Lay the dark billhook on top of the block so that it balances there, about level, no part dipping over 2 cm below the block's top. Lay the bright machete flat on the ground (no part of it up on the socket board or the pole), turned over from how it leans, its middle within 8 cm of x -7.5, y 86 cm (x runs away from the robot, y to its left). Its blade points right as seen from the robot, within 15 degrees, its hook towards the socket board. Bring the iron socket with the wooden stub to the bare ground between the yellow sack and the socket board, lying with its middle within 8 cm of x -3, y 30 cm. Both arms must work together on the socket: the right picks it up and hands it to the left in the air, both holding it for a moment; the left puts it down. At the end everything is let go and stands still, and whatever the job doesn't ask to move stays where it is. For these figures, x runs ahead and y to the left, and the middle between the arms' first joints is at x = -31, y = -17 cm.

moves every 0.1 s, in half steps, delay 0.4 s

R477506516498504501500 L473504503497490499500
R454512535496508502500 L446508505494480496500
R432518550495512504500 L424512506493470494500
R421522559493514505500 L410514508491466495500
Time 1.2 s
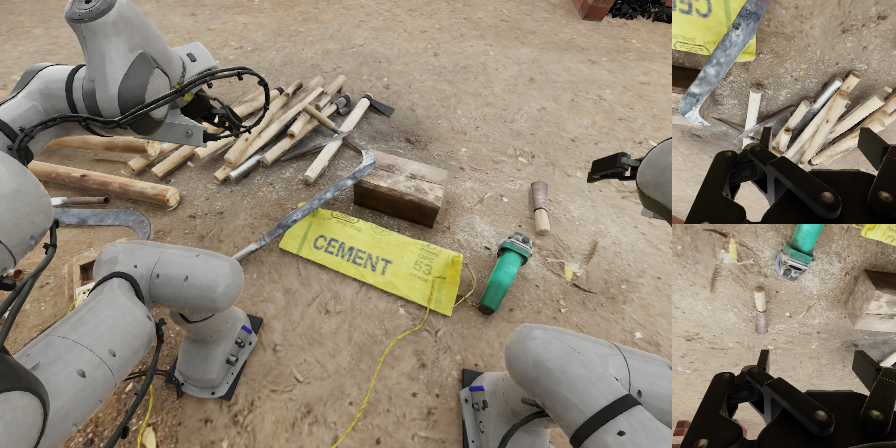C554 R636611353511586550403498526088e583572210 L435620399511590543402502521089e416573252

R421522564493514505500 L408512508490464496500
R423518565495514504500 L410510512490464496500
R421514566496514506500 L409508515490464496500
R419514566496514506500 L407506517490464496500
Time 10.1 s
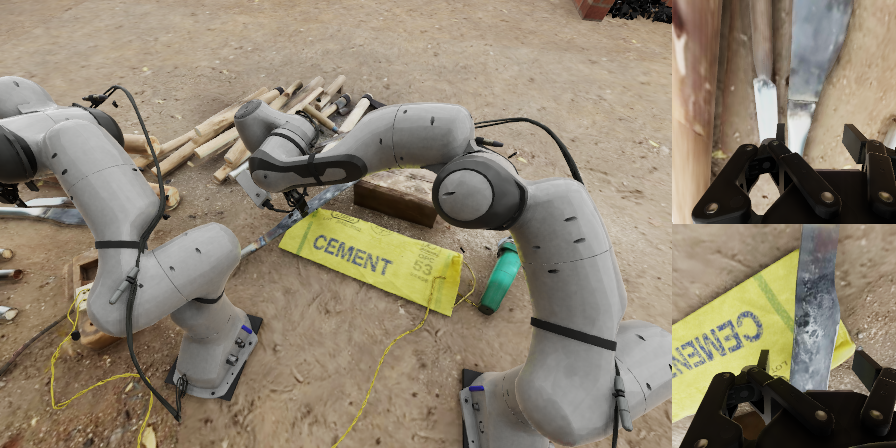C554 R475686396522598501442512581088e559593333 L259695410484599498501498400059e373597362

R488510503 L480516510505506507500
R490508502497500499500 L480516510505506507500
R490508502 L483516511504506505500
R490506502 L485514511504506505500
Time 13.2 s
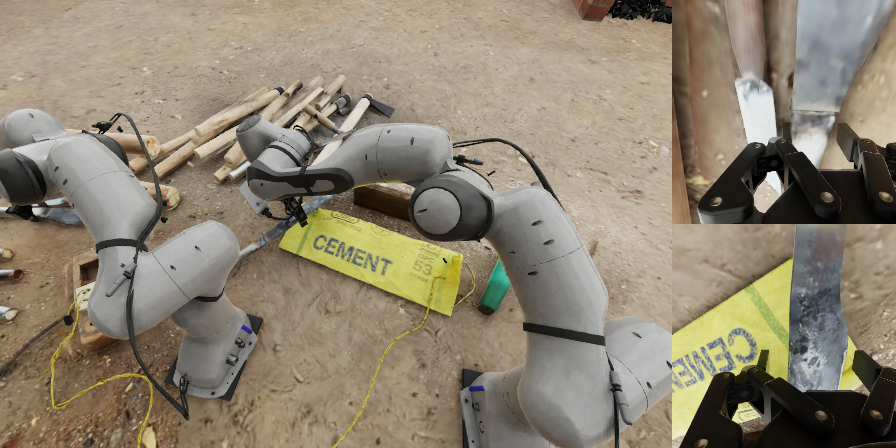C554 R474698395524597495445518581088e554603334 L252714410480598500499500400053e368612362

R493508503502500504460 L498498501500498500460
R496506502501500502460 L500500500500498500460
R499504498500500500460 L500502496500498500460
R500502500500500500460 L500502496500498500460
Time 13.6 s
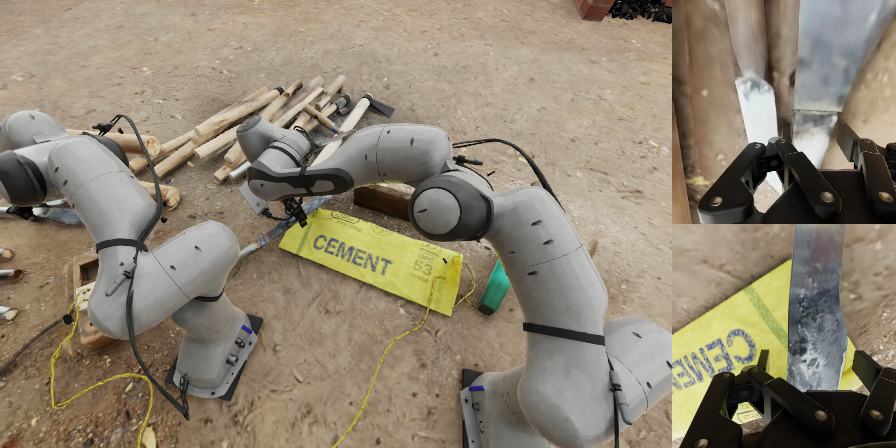C554 R474699396524597495445518582087e554604334 L252715410480598500498500400051e367612362

R501500497500500500460 L500502496500498500460
R501500497500500500460 L500502496
R501500497500500500460 L500502496
L500502496
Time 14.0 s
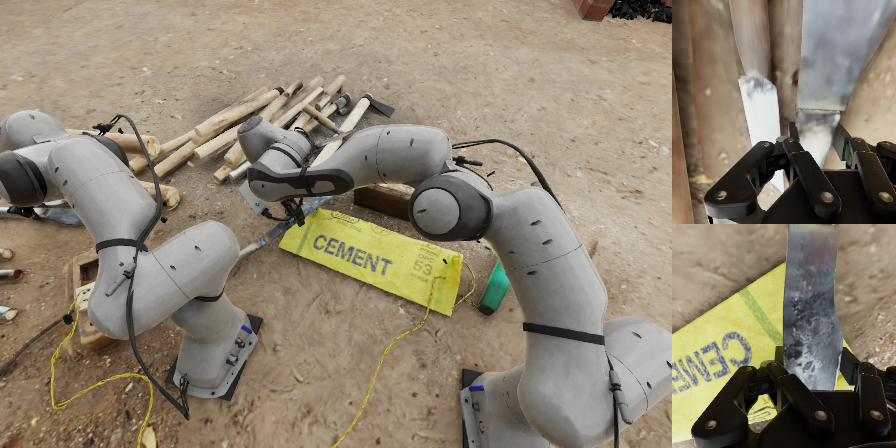C554 R473699396522597495445517582061e554604334 L252714411480598501498500400040e367613362

L500502496
L500502496
L500502496
R506478498 L505474496
R512454497 L508446494
R523428497 L516414496
R532402498 L523380497
R539374501 L530344500
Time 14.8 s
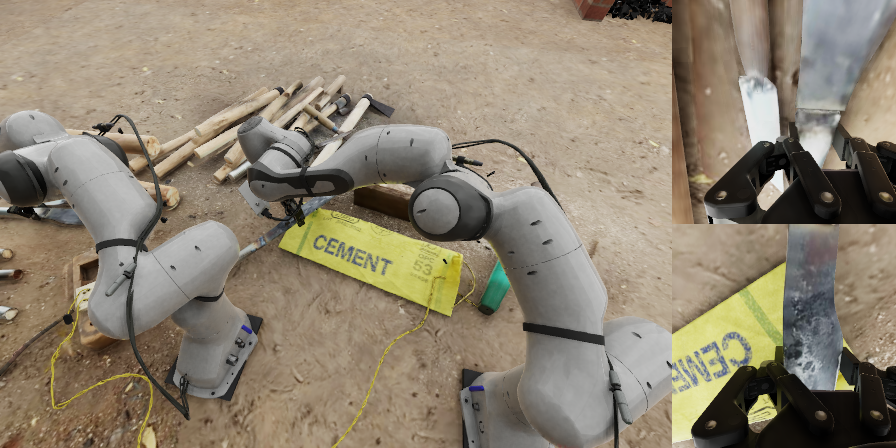C554 R473699396522597495445517582061e554604334 L252714410480598501499500400040e367612362

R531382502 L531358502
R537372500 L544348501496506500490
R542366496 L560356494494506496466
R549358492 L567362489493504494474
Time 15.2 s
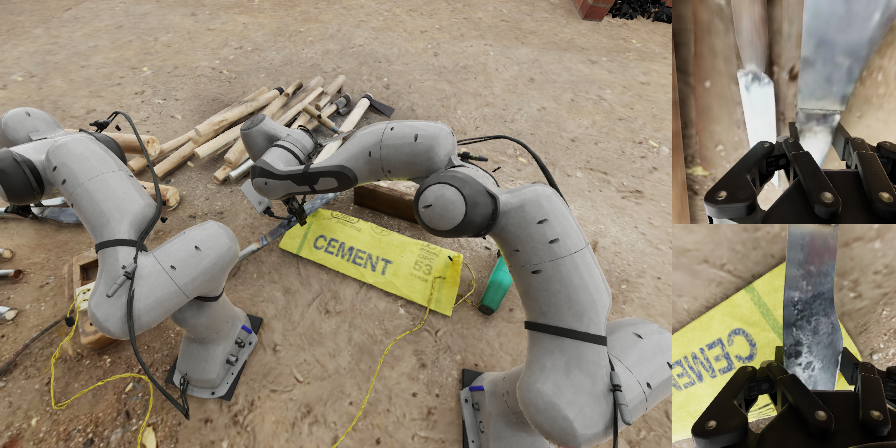C554 R475697396522597494445517582061e556601334 L251710409479598501502501400040e368609361

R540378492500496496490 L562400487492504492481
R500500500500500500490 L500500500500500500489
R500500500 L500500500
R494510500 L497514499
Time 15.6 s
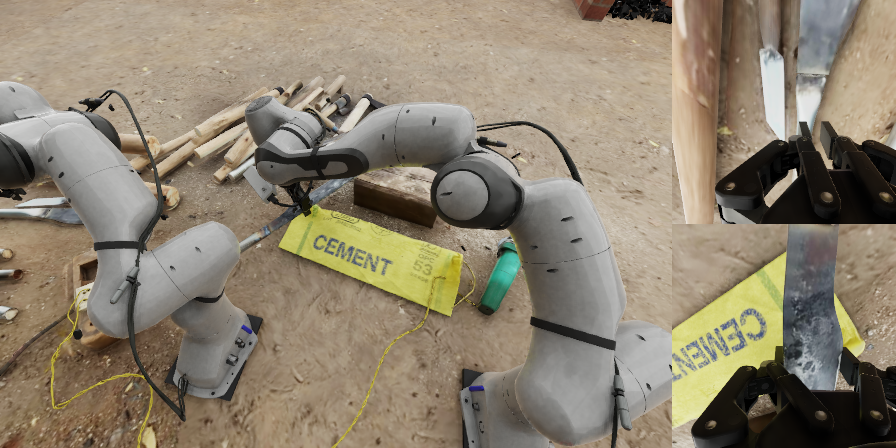C554 R479686397520598494445516582061e560593334 L252690411477597502501503400015e372597360

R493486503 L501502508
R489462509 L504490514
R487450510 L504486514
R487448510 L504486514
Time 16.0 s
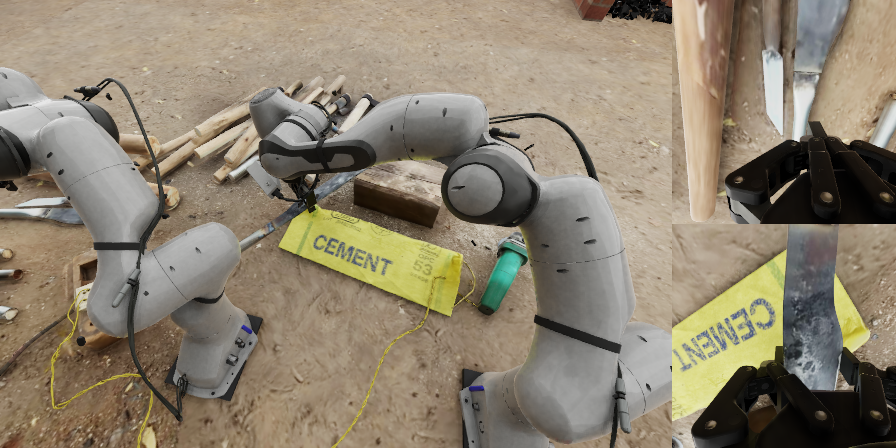C554 R482684396521598493445517582061e563589333 L254684410477597502503503400000e374592360

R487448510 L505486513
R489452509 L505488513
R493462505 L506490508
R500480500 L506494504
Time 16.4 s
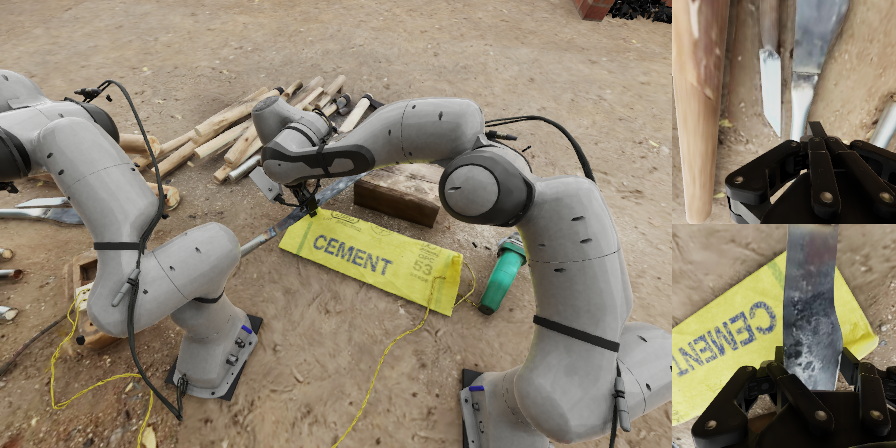C554 R483687396521597492445518582061e563590333 L253685410477597502504503400000e374593360

R506496498 L504496498
R506506500 L502496495
R507510501 L502498495
R503508503 L502498495
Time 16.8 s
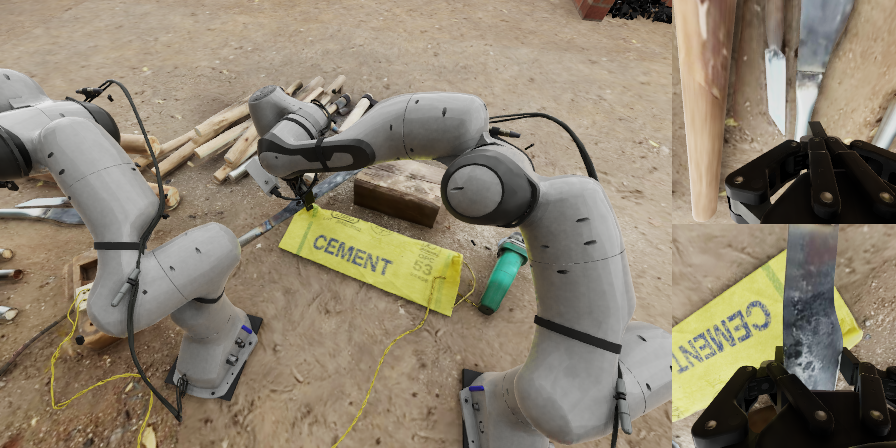C554 R480681397519598495445515582061e562589332 L253684412476597502502503400000e374593360

R499508503 L505500496
R497506499 L506500498
R496504500 L506502498
R496502500 L506502498
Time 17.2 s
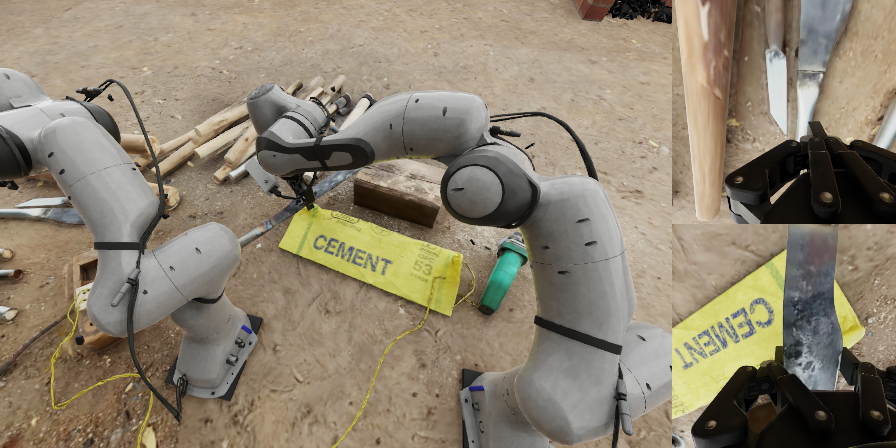C554 R481680397521598495446516583061e562588332 L253683412476597503501503400000e374593360

R496500502 L506502498
R496500502 L506502498
R496500502 L506500498
hold
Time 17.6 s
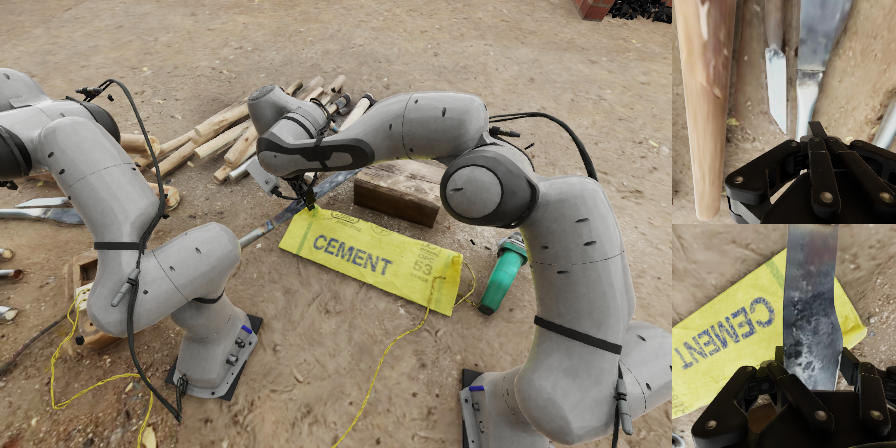C554 R482681397521598494446516582061e562588332 L253683412476597503501503400000e374592360

hold
hold
hold
hold
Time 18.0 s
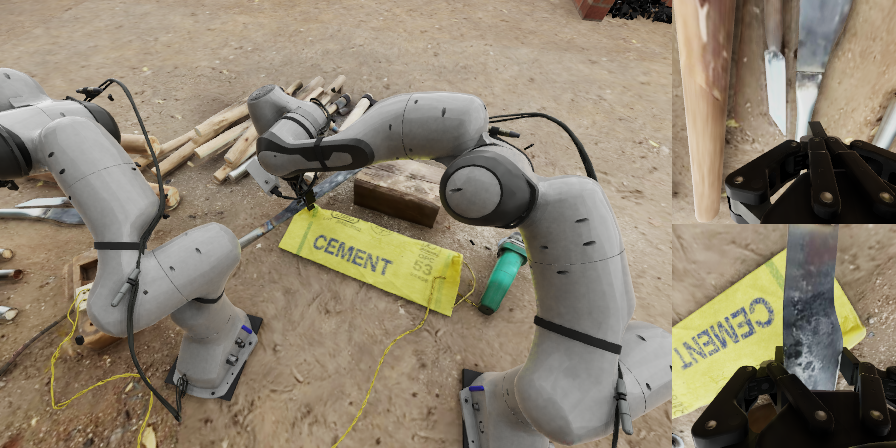C554 R481681397521598494446516582061e562589332 L254683411476597502501503400000e375592360

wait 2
L498530501499500498526
L499556503497500497526
L497574503497500497523
L494566507497500499513
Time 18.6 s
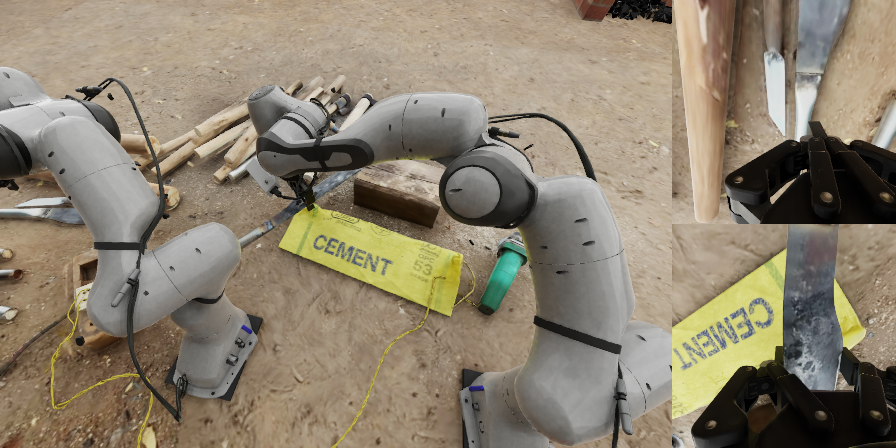C554 R481681397521598494446516582061e562589332 L254683411477597502501503400000e375592360

L489564511500500500529
L484554513501500502526
L480548515502502504523
L477544516502502506513
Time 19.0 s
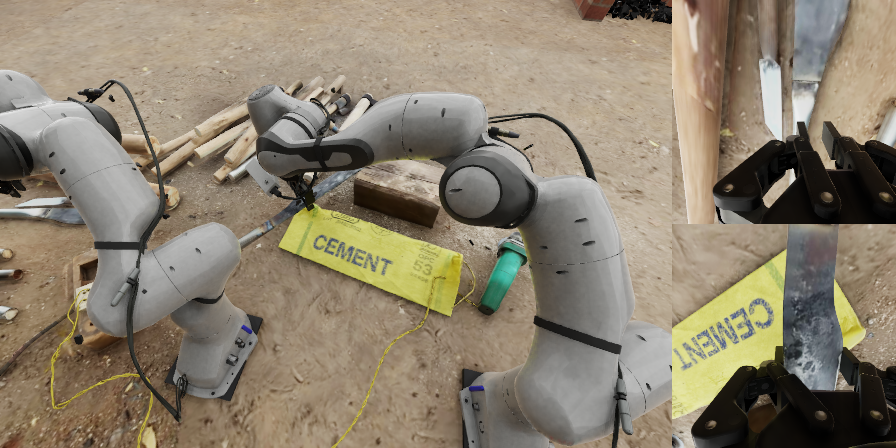C554 R481681397521598494445516582061e562589332 L256688410479598501501501400025e374593361

L473538518502502506500
L473536518502500506500
L473532518504500505500
L471532519504500505500
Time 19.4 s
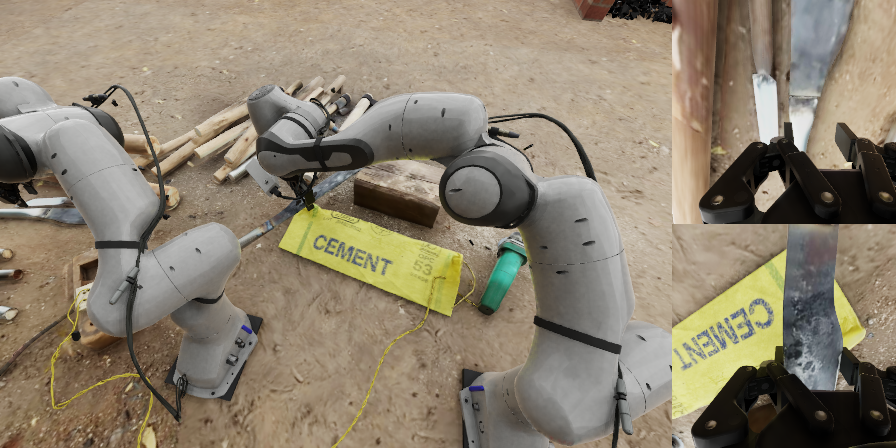C554 R481681397521598494445516582061e562589332 L258695409481598499501499400052e374596362

L470532517504500505500
L470528517504500505500
L472524516504500505500
L472518516505500507500
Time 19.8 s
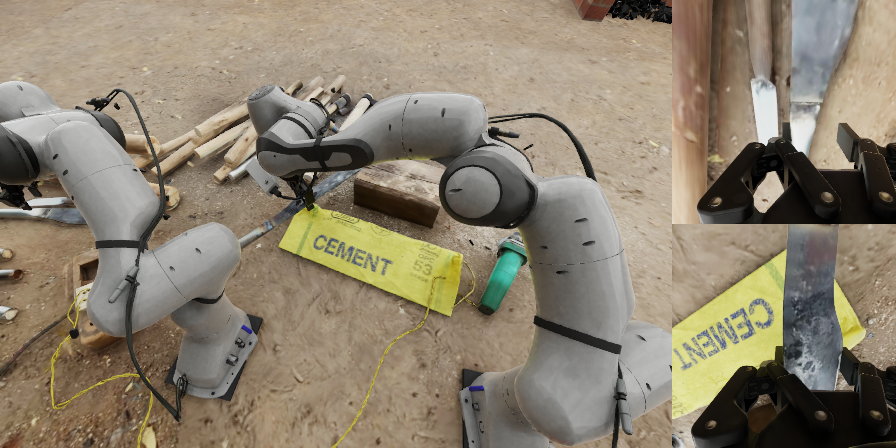C554 R481681397521598494445516582061e562589332 L258699410482598498501498400053e373598362

L472516516505500507500
L472514516505500507500
L474514515504500505500
L475512513
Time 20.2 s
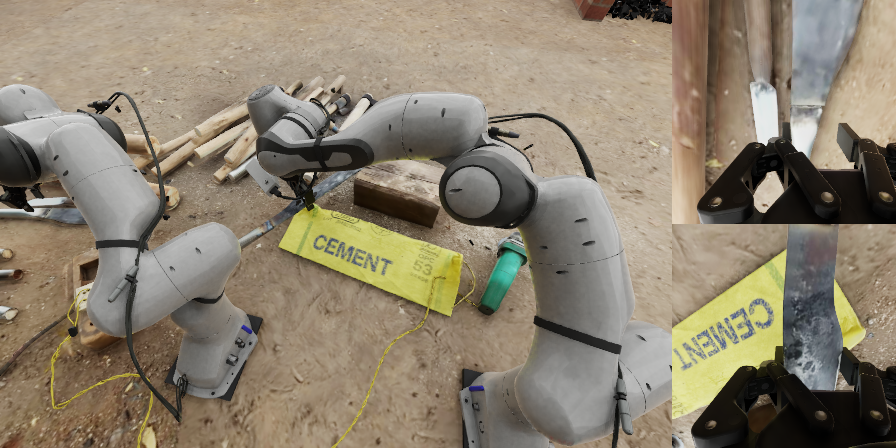C554 R481681397521598494445516582061e562589332 L258701410482598498501498400053e373600363

L480508510
L486502508
L494498507
L500494504
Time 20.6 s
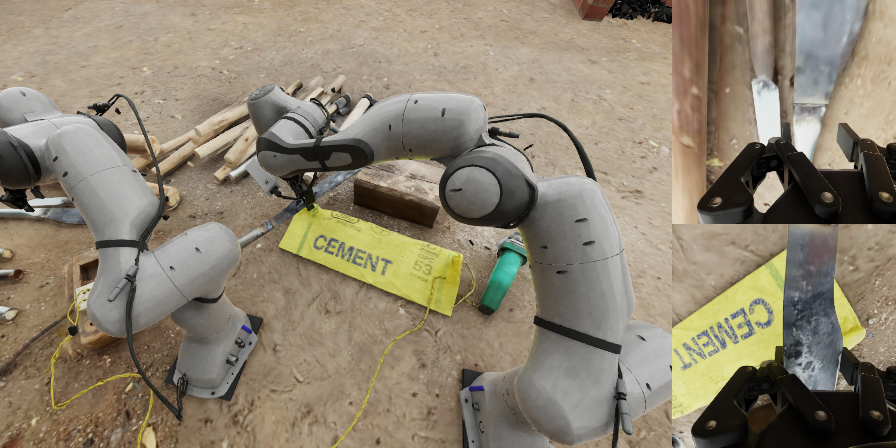C554 R481681397520598494445516582061e562589332 L256702411481598499500499400053e372601362

L503494501
L506496498
L507498495
L507500495
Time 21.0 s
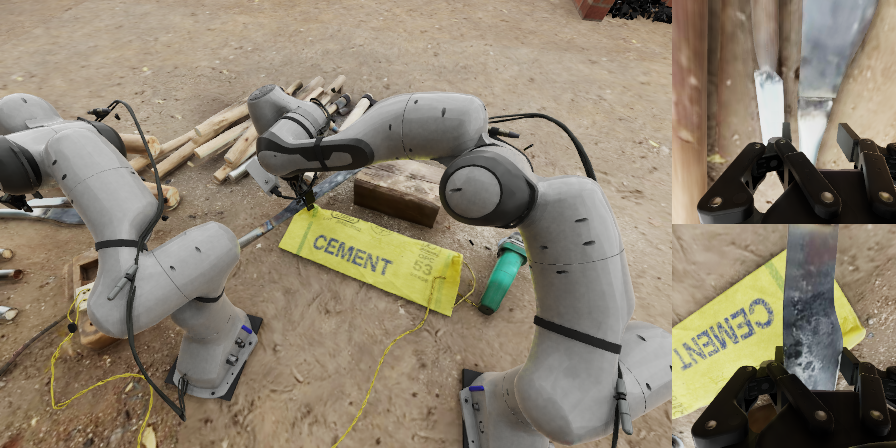C554 R481681397520598494446516582061e562589332 L254703412480598500500500400053e370604362

L507500495
L507500495
L507500495
L507500495
L505516487497498499500
L502530480
L501536478497496499500
L496538484
L488534492
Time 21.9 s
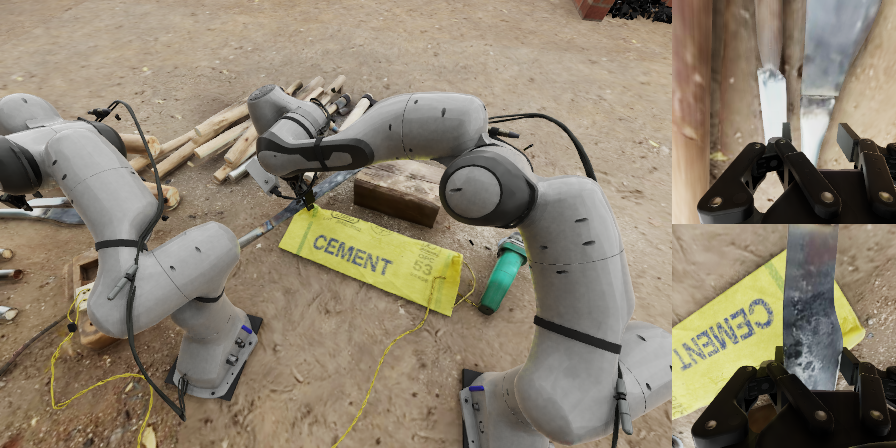C554 R481681397520598494445516582061e562589332 L254703412479598500501500400053e370604362

L484530498
L484522503
L481518506
L479518507
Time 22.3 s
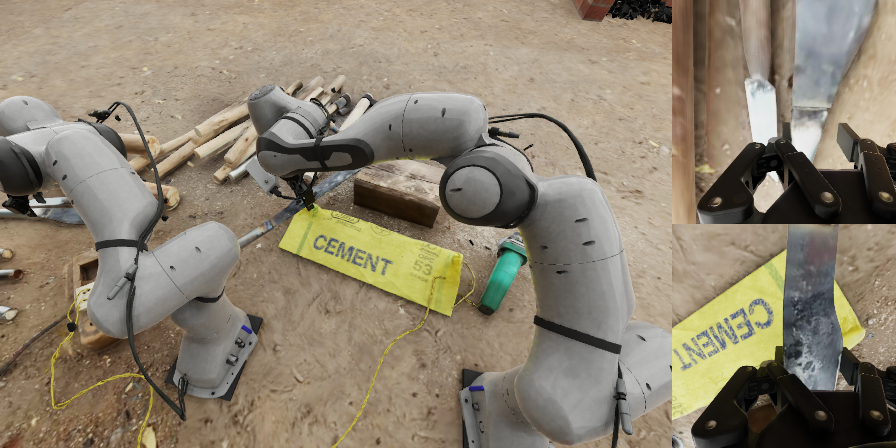C554 R481681397520598494445516582061e562589332 L255708409482598498502499400053e370605362

L478518509504500505500
L478518509504500505500
L478520509504500505500
L478518509
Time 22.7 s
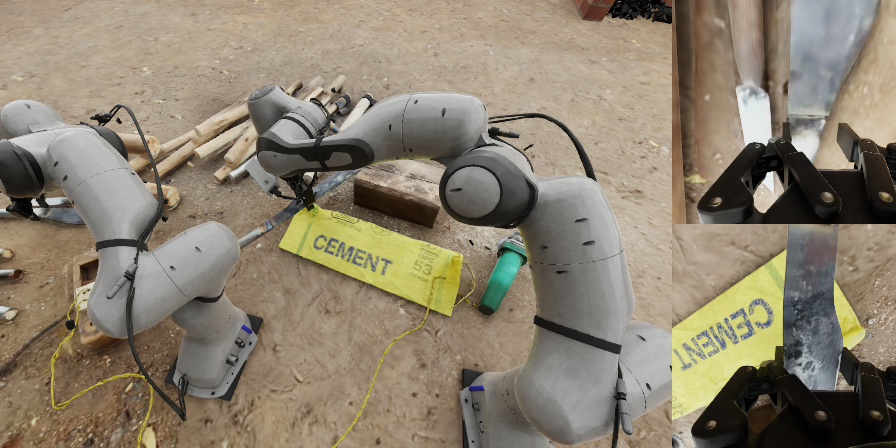C554 R481681397520598494445516582061e562589332 L256711408482598497503498400053e370607362

L479518507
L479516507
L480514504
L480514504502500506460
